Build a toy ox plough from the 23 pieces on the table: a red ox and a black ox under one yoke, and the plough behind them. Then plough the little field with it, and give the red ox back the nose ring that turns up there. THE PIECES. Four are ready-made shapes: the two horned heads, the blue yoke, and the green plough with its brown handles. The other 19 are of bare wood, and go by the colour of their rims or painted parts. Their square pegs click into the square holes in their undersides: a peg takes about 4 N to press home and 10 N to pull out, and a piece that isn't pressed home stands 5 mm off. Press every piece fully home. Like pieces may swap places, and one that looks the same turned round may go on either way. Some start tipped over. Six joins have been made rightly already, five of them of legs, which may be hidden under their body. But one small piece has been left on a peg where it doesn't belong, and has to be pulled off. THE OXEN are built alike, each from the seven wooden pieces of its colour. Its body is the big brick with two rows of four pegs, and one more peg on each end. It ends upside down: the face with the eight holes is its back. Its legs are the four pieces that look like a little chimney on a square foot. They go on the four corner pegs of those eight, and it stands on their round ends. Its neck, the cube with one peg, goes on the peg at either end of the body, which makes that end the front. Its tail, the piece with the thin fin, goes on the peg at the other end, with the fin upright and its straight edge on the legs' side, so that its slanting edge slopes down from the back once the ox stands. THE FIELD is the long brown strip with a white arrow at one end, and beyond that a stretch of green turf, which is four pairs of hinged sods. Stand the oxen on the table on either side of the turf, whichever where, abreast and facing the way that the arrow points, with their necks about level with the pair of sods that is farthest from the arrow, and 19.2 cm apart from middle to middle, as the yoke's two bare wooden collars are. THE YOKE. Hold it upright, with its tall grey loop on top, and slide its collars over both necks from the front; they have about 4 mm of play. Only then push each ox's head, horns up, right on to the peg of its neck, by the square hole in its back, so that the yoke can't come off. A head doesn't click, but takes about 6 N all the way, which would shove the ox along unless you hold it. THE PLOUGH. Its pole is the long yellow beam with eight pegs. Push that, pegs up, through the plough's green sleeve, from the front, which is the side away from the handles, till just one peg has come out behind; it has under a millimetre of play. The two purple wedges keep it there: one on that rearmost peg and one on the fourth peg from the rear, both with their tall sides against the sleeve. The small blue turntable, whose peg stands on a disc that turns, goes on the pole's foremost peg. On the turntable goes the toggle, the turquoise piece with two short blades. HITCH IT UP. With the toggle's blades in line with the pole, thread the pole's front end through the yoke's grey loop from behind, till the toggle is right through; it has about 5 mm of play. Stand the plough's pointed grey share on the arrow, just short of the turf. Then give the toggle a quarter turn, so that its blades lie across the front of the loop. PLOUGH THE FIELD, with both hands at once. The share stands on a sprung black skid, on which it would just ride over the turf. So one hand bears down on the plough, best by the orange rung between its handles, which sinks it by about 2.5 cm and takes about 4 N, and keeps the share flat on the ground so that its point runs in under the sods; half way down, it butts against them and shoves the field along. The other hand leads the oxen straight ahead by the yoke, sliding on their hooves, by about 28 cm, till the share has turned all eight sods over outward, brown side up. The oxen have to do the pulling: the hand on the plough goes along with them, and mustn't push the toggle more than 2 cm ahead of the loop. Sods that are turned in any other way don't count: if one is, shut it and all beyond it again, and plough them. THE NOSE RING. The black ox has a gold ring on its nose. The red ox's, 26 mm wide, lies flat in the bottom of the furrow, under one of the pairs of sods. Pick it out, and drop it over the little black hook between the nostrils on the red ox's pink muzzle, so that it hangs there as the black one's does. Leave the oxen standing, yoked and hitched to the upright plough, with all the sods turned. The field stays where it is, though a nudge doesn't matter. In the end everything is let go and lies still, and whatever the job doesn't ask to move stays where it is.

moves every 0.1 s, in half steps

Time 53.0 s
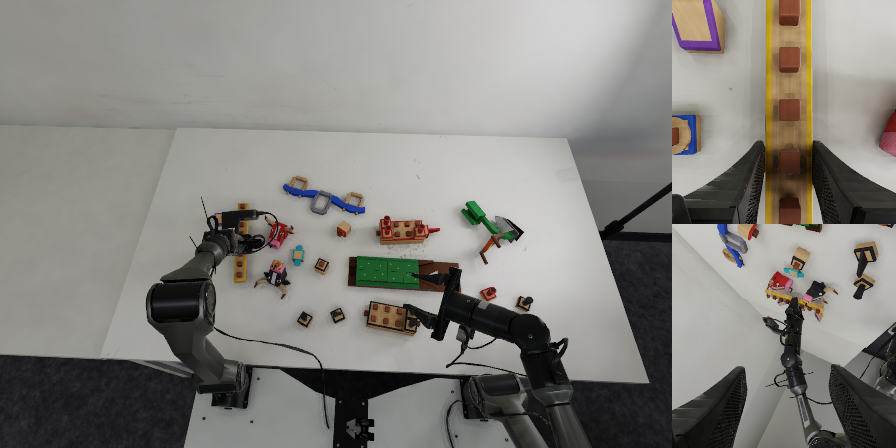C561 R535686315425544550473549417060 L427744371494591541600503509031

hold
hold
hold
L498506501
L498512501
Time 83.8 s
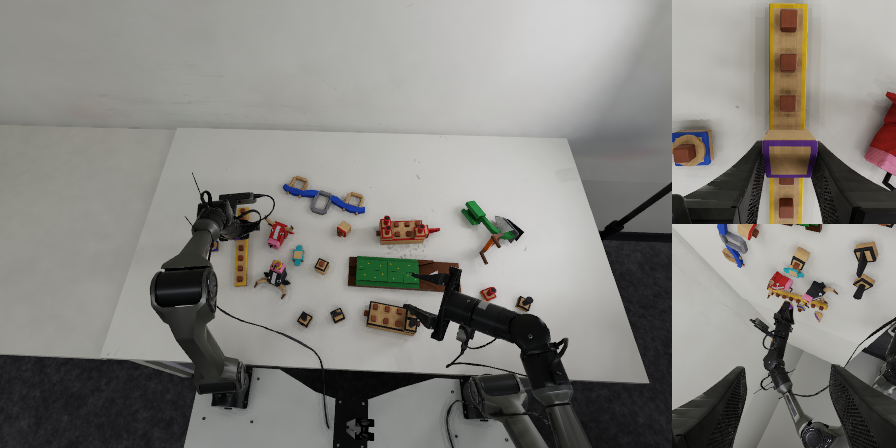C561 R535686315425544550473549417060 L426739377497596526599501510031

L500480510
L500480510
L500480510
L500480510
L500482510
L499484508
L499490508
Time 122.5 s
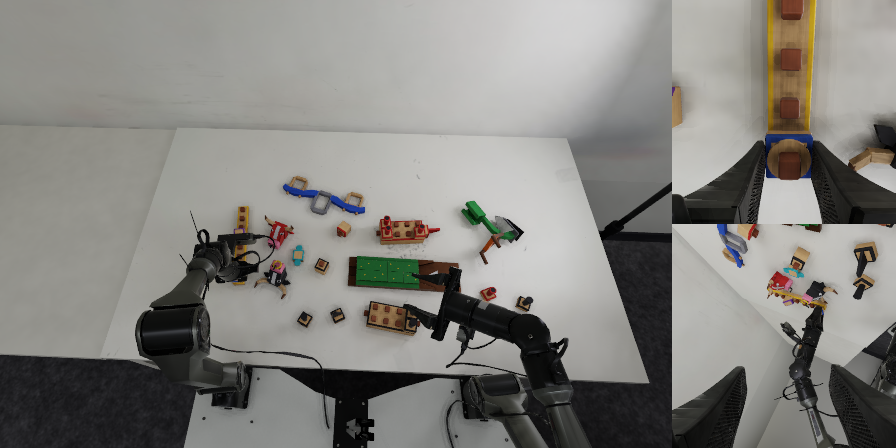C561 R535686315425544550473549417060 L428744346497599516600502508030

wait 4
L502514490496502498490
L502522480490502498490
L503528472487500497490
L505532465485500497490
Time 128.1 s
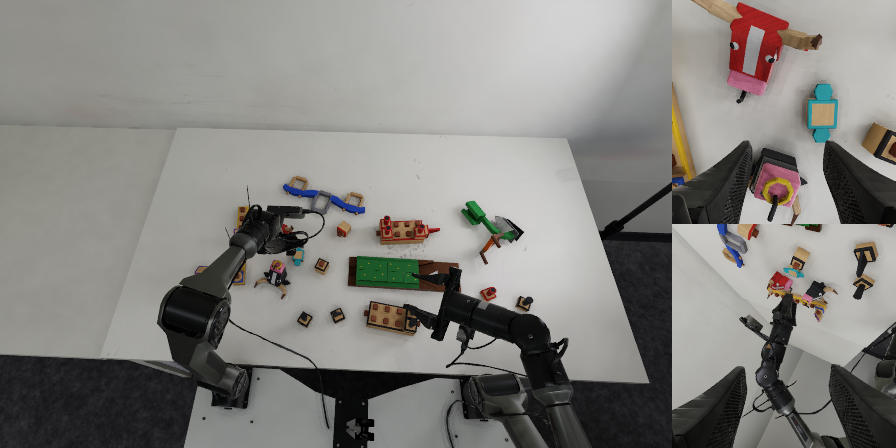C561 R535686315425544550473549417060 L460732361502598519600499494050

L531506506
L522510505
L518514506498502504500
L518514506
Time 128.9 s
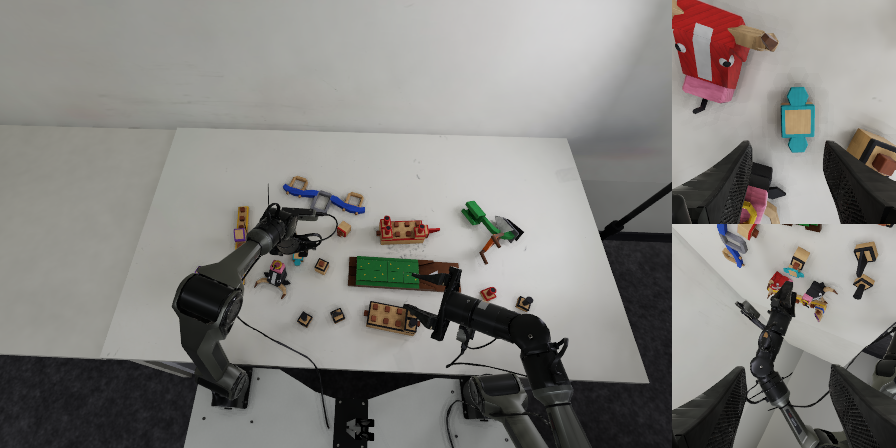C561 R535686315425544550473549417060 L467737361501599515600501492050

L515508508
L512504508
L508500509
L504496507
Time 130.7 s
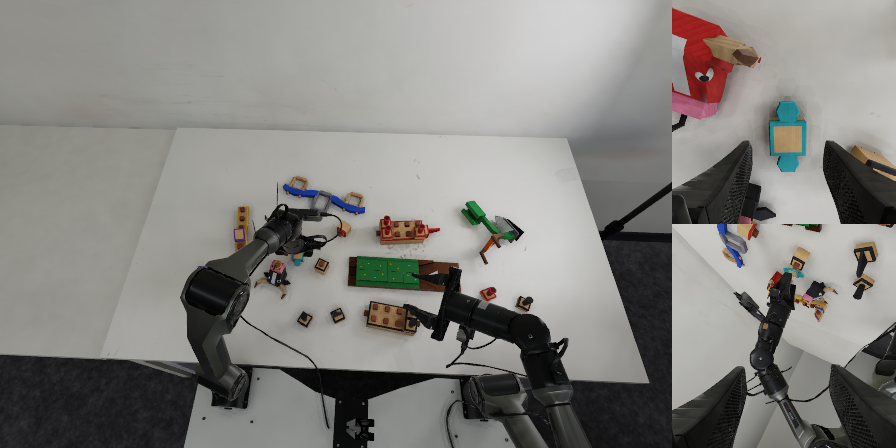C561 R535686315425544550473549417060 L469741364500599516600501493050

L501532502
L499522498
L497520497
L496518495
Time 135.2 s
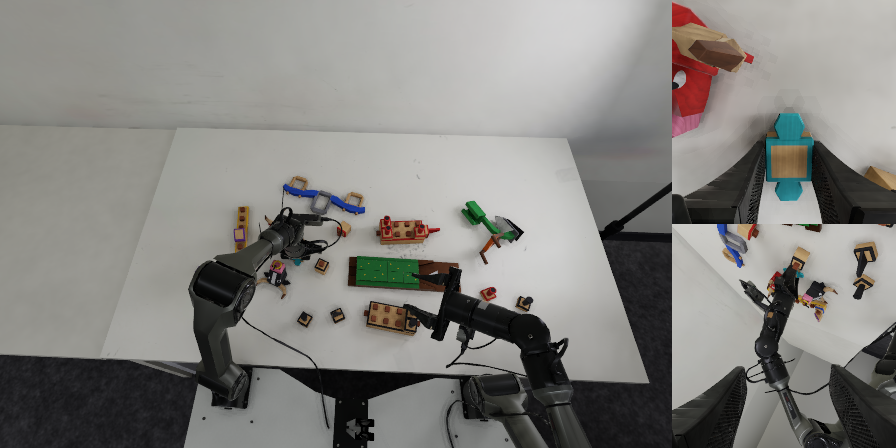C561 R535686315425544550473549417060 L469747364500599516600501494030

L476408502507498496490
L456394500512496495490
L435416494510496497490
L426440486507496499490
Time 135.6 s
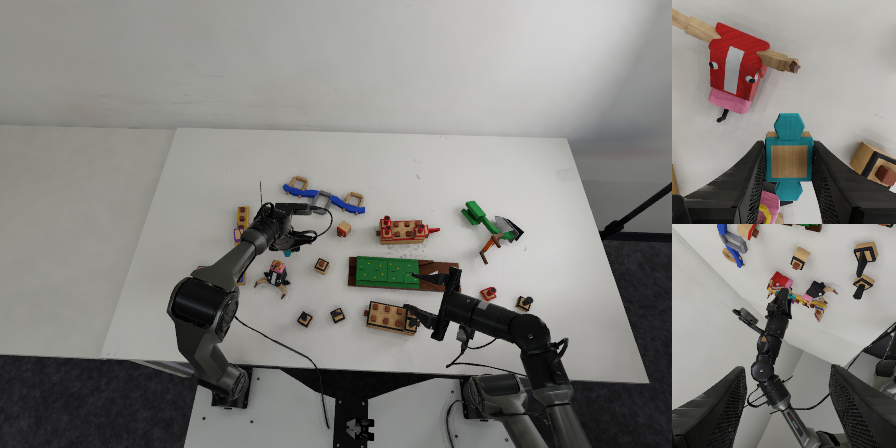C561 R535686315425544550473549417060 L462733364500598522600500497030

L420460478503496500490
L445474481
L447476477499498498490
L439476470499496498490
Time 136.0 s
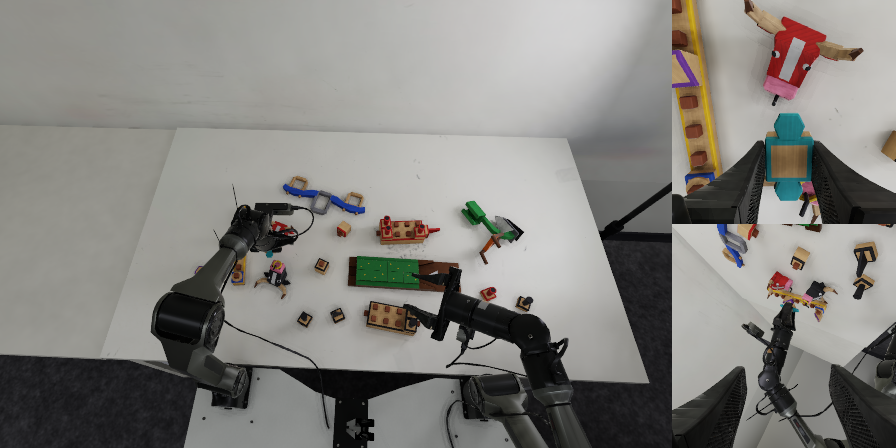C561 R535686315425544550473549417060 L451728362499597523600501499030

L431474464499496498490
L447480471
L451484466499496498490
L444484458497496500490
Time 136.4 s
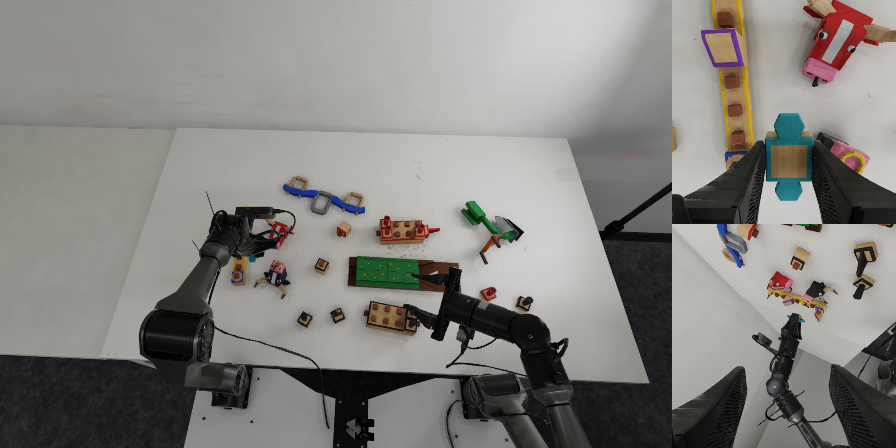C561 R535686315425544550473549417060 L440726357498597522600502502030

L436484451497494500490
L454486463
L465502467495498497490
L472514469492498496490
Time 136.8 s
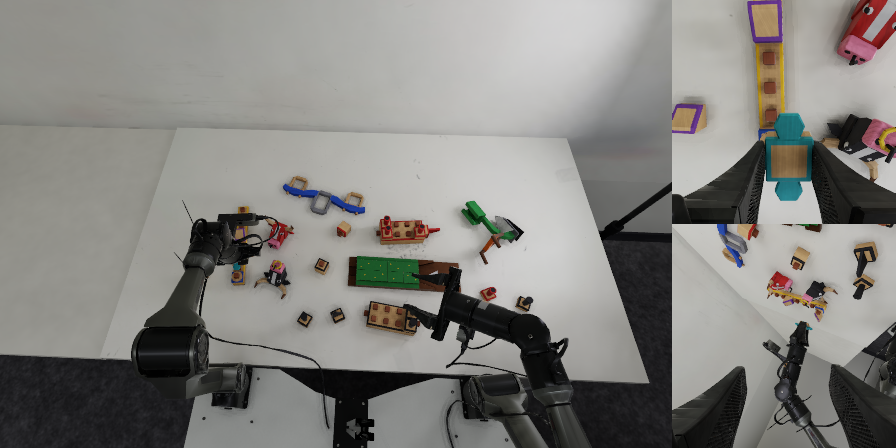C561 R535686315425544550473549417060 L431725351496598520600503504030

L473520468492498496490
L480514473493498498490
L490516485
L498516494
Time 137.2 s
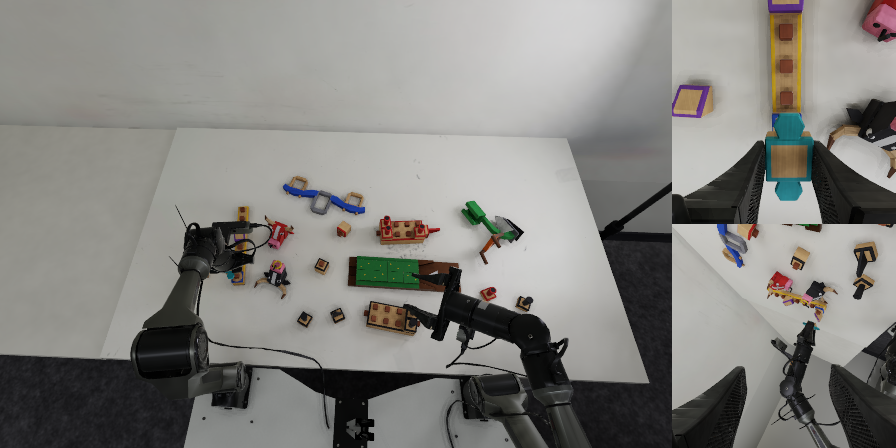C561 R535686315425544550473549417060 L428728347496599516600503505030

L502516499
L501516502
L501516502499498496490
L501518502
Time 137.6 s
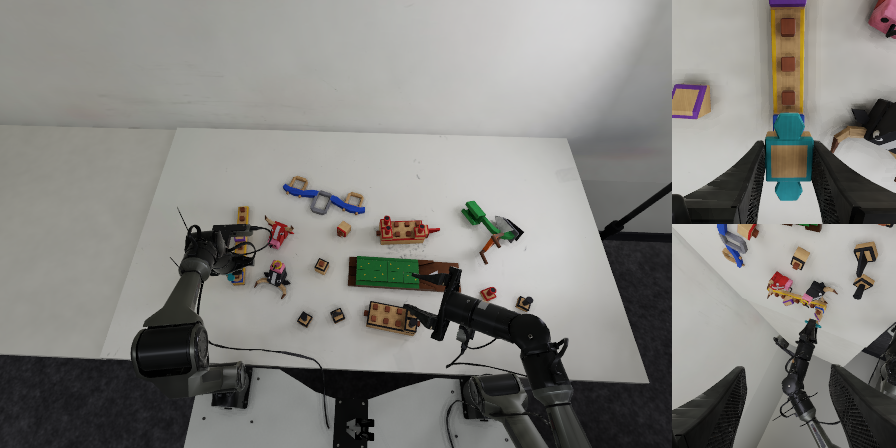C561 R535686315425544550473549417060 L427731346496599516600503505030

L501518502
L504514502
L504508502
L504504502
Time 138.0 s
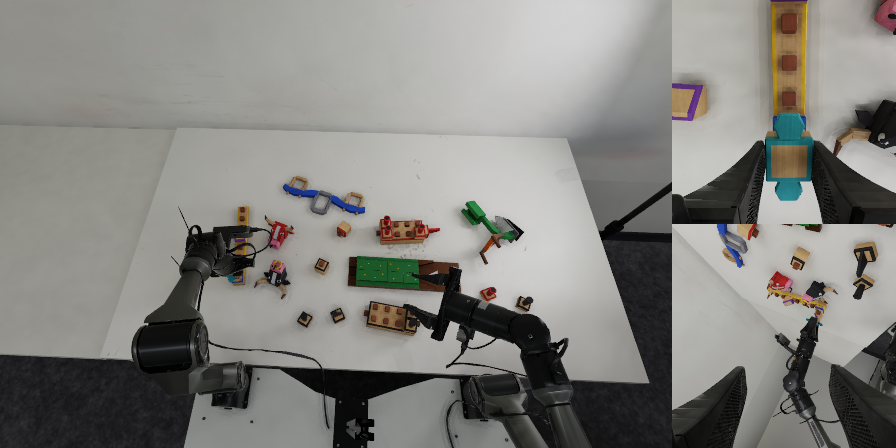C561 R535686315425544550473549417060 L427733346496599515600503506030

L504502502
L504502502
L504502502
hold
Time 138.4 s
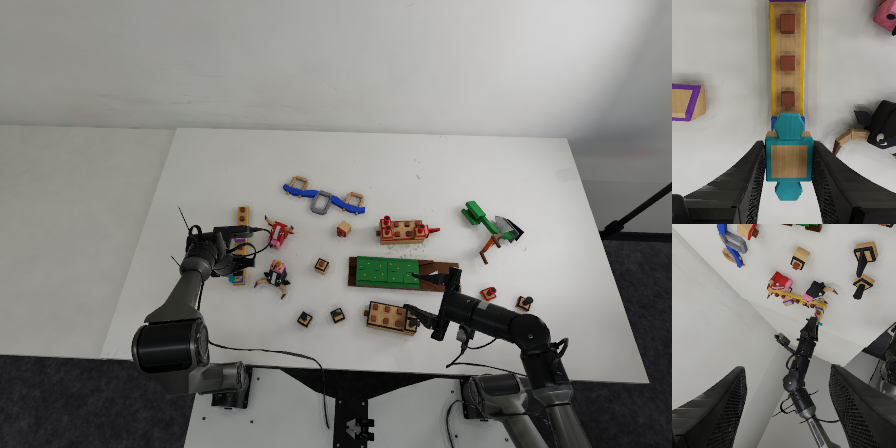C561 R535686315425544550473549417060 L428733346497599515600502506030

hold
hold
L501506502
L498512501
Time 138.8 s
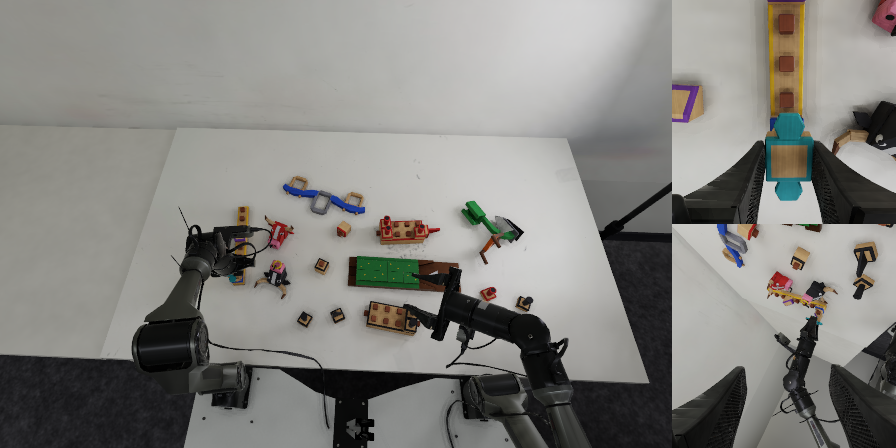C561 R535686315425544550473549417060 L428734346498599515600501506030

L498510501
L500512500
L500514500
L500512500
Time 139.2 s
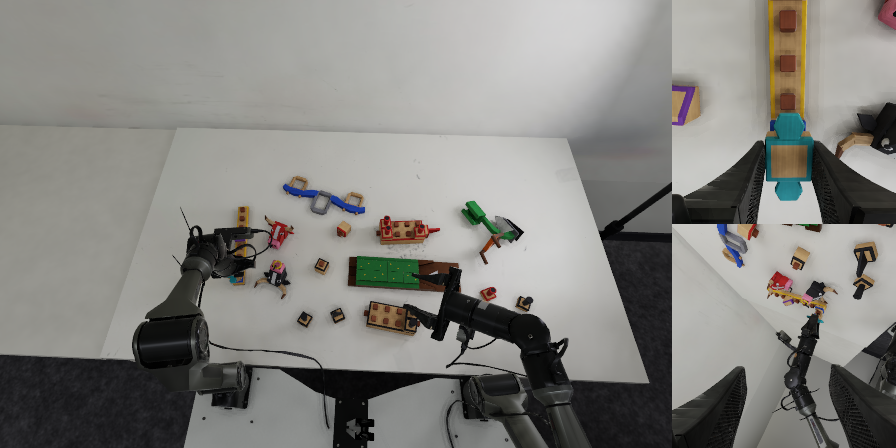C561 R535686315425544550473549417060 L428736346498599515600501506030

L500506500
hold
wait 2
L500504500
L500506500
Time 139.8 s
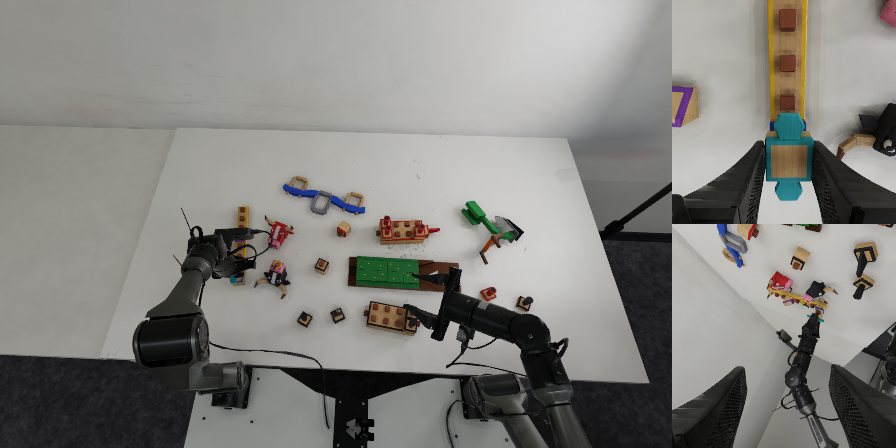C561 R535686315425544550473549417060 L428737346498599516600501506031

L502510499
L500510500
L500510500
L500510500
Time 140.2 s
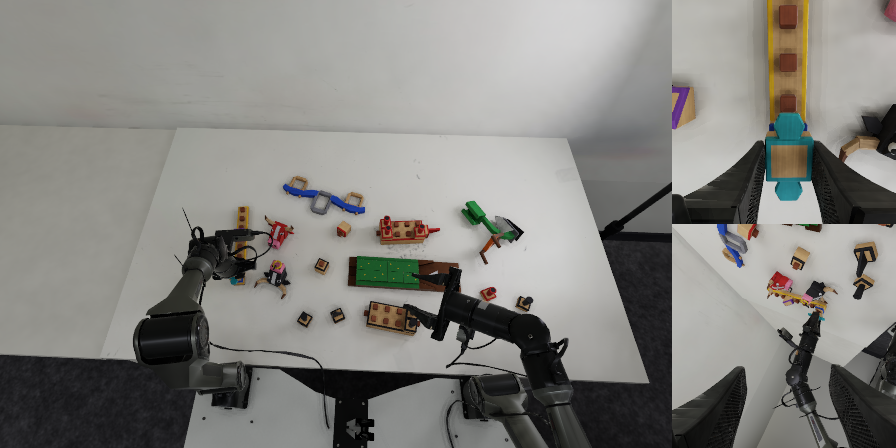C561 R535686315425544550473549417060 L428738346498599516600501506031

L500510500
L500510500
L500506500
hold
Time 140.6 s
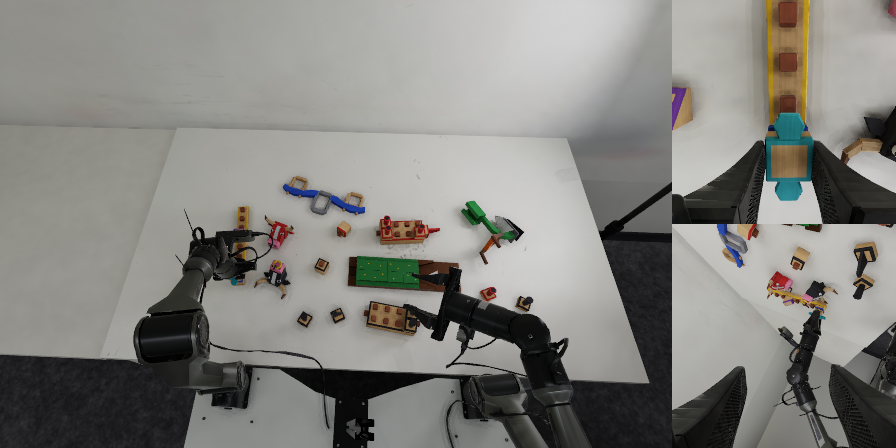C561 R535686315425544550473549417060 L427739346498599516600501506031

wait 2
L502514490496500501490
L502524480492500499490
L504530473486500499490
L503536466483502498490
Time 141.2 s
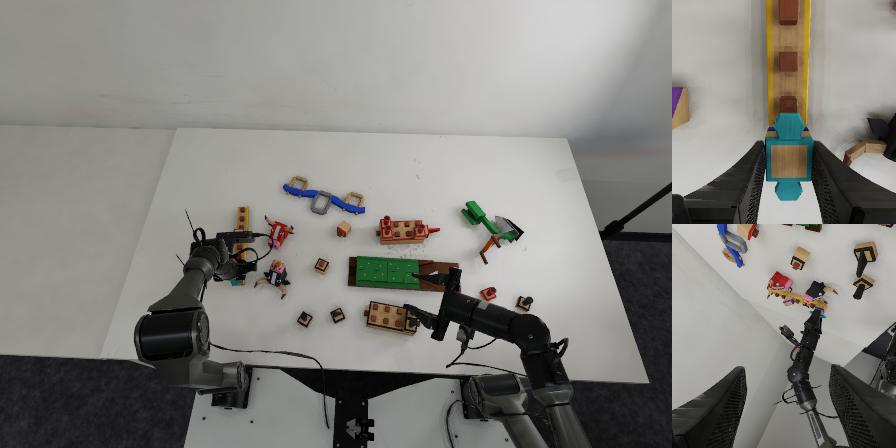C561 R535686315425544550473549417060 L427741346498599515600501506031

L505536462483502498490
L505540456480500498490
L505540459480500498490
L505536462480500498490
L503516482492500499490
L500500500501500502490
L500500503501500502490
L500502503500500500490
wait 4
L501502502500500500530
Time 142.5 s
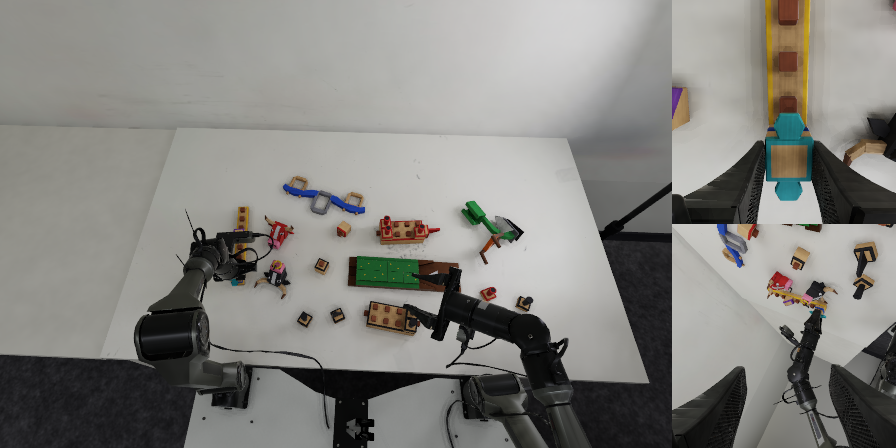C561 R535686315425544550473549417060 L427741346498599515600501506033

L501502502500500500530
L501502502500500500524
L500500500500500500505
hold
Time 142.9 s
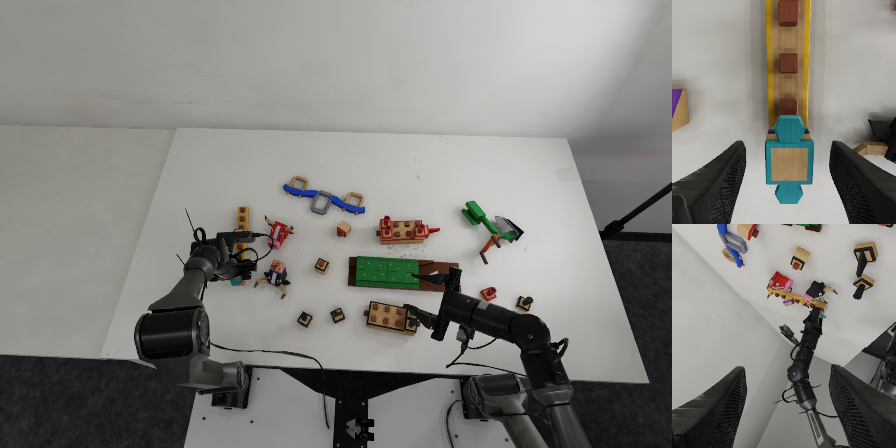C561 R535686315425544550473549417060 L427741346498599515600501506060

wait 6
R515526511494502487500 L502482496
R529550523491504474500 L501464494
R529550523491504474500 L501462494
R538556523490504469500 L501454494
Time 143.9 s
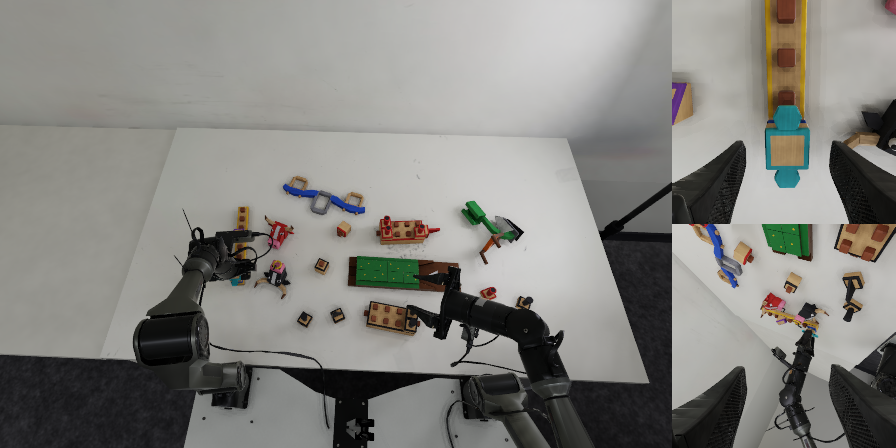C561 R538693317431554548478548415060 L428738345498599514600501505060

R546560530490504466500 L499446496
R539548528493504472500 L499454498
R546550527491504471500 L497470500
R553554529492504465500 L496484498
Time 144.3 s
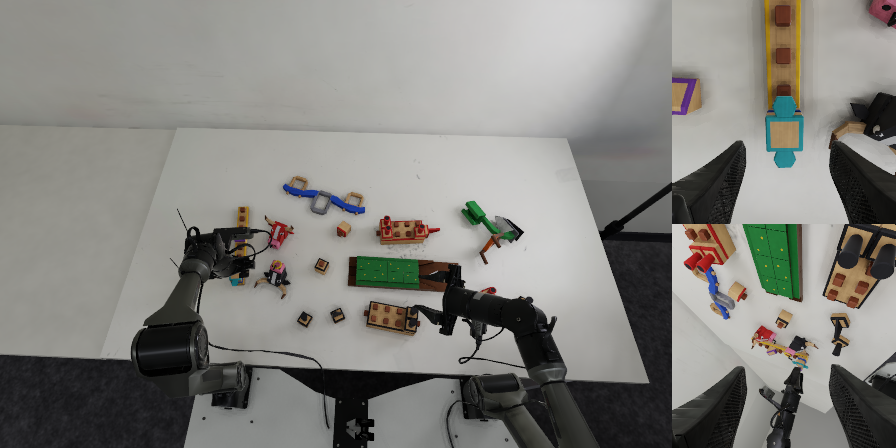C561 R544702319441567544486545412060 L428733345499599514600501505060

R546544527494504471500 L496488501
R552548525493502470500 L497488503
R559552527492500465500 L497488503
R548542523494500471500 L497490503
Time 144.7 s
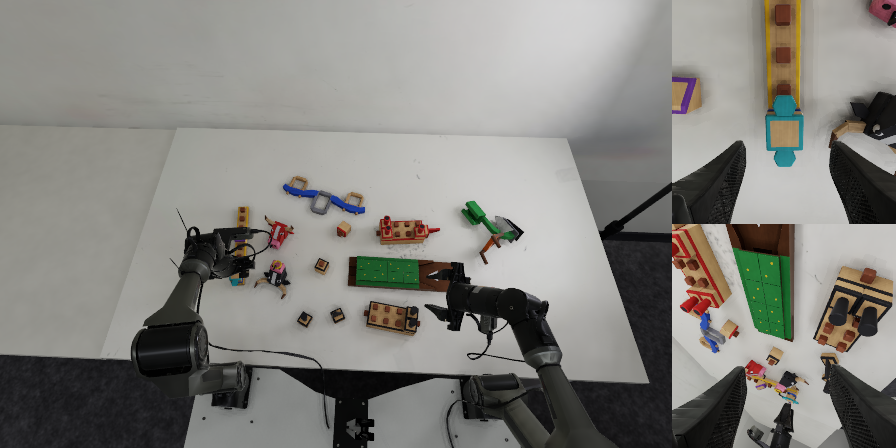C561 R552710322453579540493542409060 L428733344499599514600501505060

R555542522494498468500 L497488503
R563546523492498465500 L497488503
R553536521494500471500 L497490503
R559538521494498468500 L497490503
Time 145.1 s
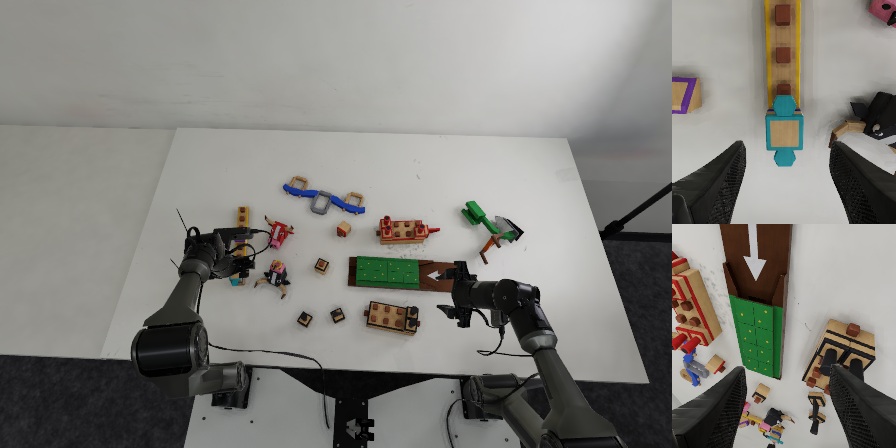C561 R559716324465587535501538407060 L428733344499599514600501505060

R568542522492496465500 L497488503
R555532519494496471500 L497488503
R561532517494494468500 L497490503
R569536518491494464500 L497490503
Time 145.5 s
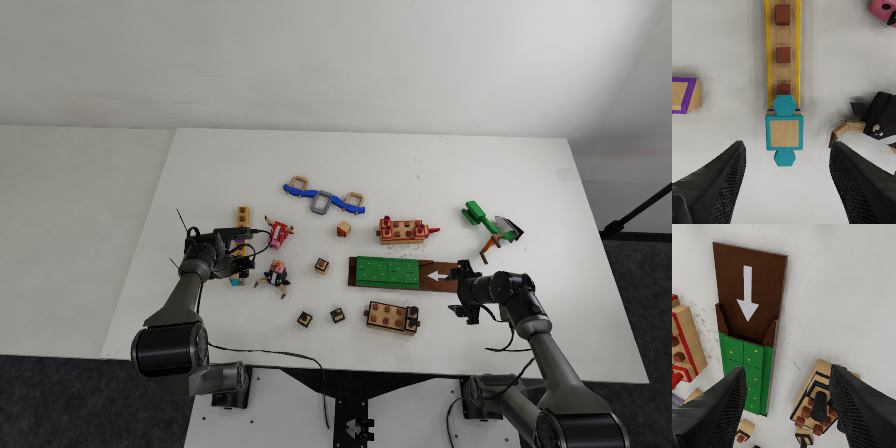C561 R569723325480594527510530405060 L428733344499599514600501505060

R557528518494496471500 L495490504
R562528519494492468500 L495490504
R571530519492490465500 L497490503
R557522518495492473500 L497490503
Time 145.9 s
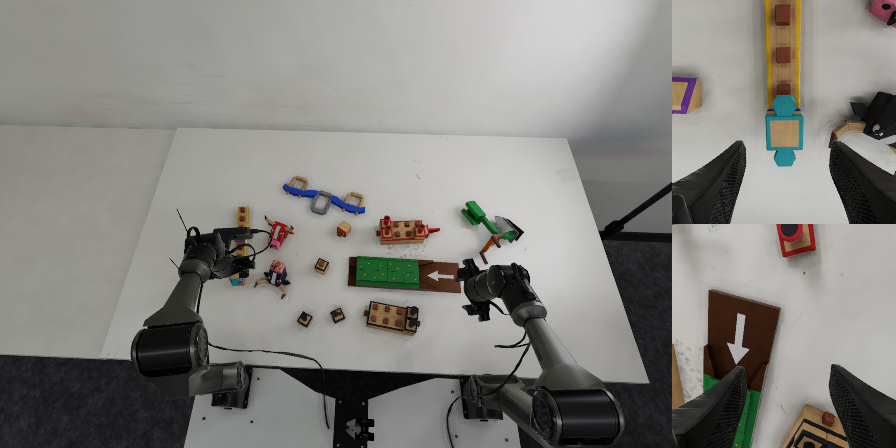C561 R579728327496598521519522404060 L428733344499599514600501505060

R562522519494490471500 L495490504
R568524519492488468500 L497490503
R555520516494490474500 L497490503
R552518516494488474500 L497490503
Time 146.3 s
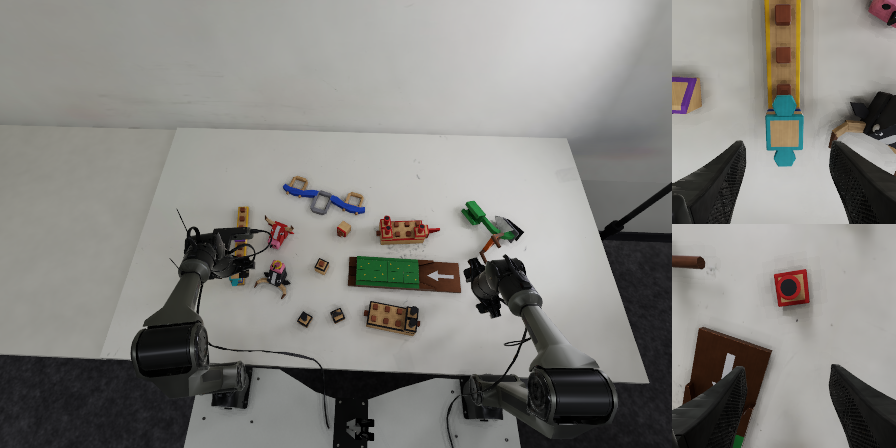C561 R587732328509598516527513405060 L428733344499599514600501505060

R548516517494488477500 L497490503
R548516517494488477500 L495490504
R540512516497490481500 L497490503
R533512514498492486500 L497494503
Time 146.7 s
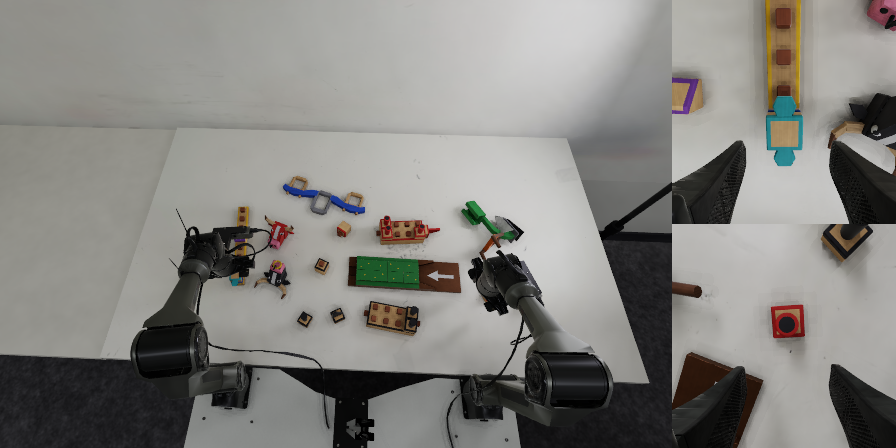C561 R594734329519597513534506406060 L428732345499599515600501506060

R527514514500494490500 L497496500
R521514513499496493500 L497496500
R520514512499496493500 L498496501
R519514510499496493500 L497496500
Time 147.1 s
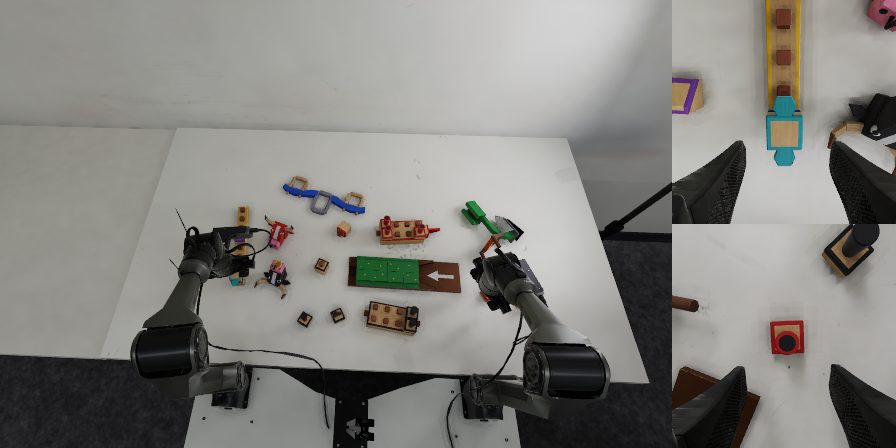C561 R597736330522597512535503407060 L428732345499599515600501506060

R519514510499496493500 L497496500
R518514509499496493500 L497496500
R511512507501496494500 L497496500
R507508505 L498496501
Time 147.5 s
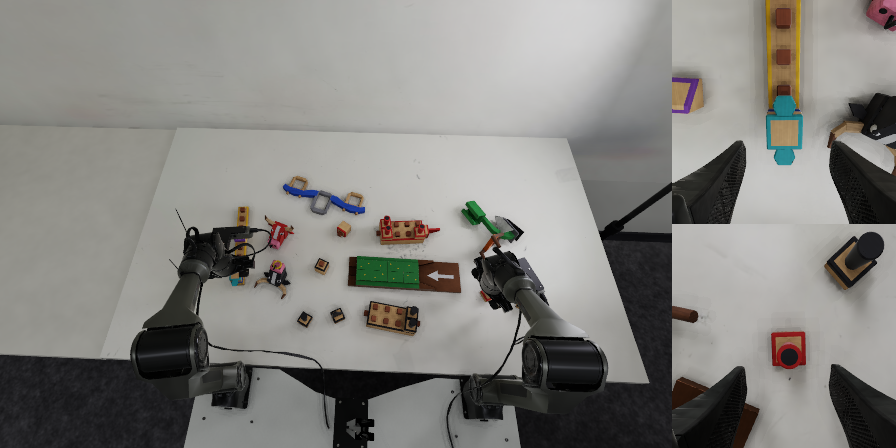C561 R599737331525596512536502407060 L428732345499599515600501506060

R505506503
R504508499
R503508500
R503508500
R504506499
R504506499
R504508499
R504506499
R504506499
R504508499
R504506499
R510520500
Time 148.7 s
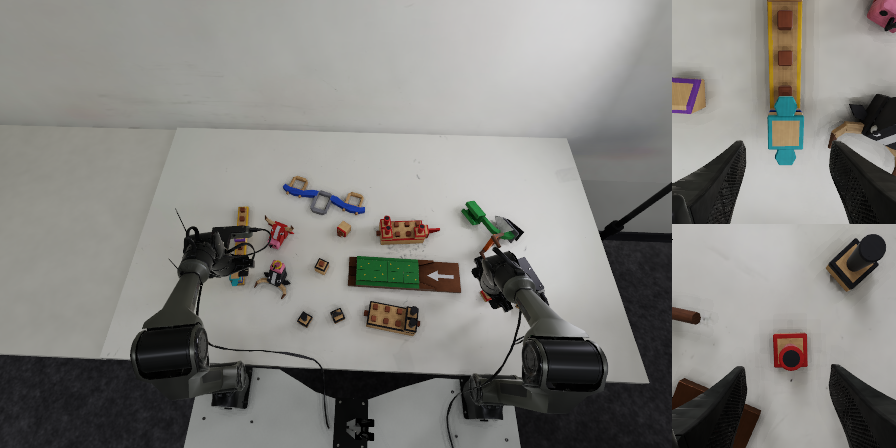C561 R599737332525596512536503407060 L428731345498599515600501506060

R516534500
R516540500
R514538501
R511532501
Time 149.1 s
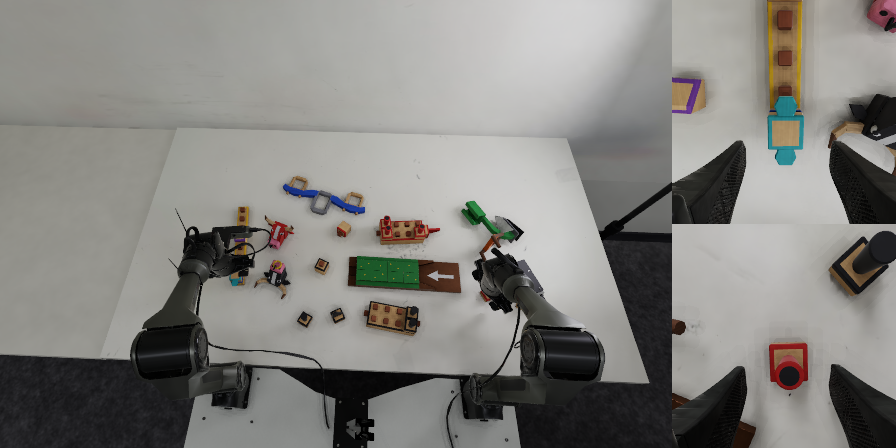C561 R601742332525596512537502407060 L428731345498599515600501506060

R508524501
R507522499
R507522499
R509524498
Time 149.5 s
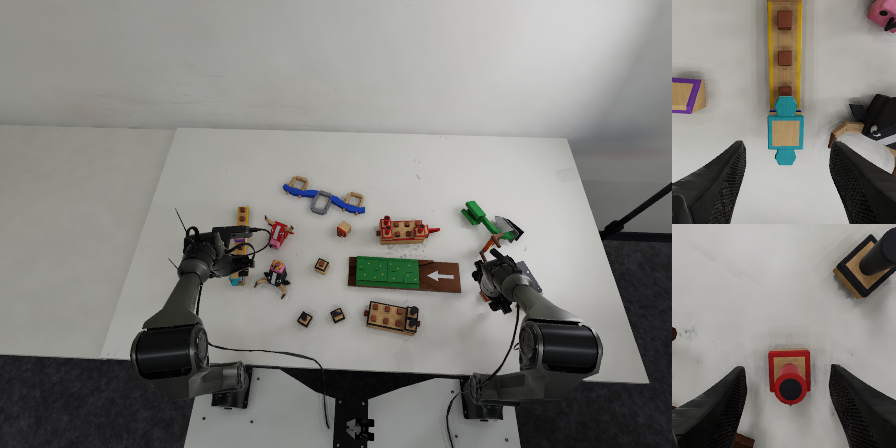C561 R602745332525596512537502407060 L428731345498599515600501506060

R509524498
R507522499
R504518499
R503512497
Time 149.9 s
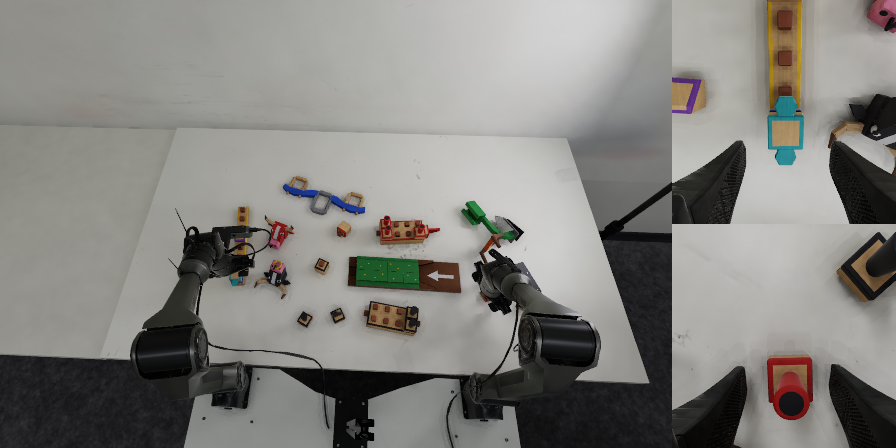C561 R602747333525596512537502407060 L428731345498599515600501506060

R503510497
R503508497
R503508495
R502508496
R502508496
R503508497
R503508497
R503508497
R502508496
R502508496
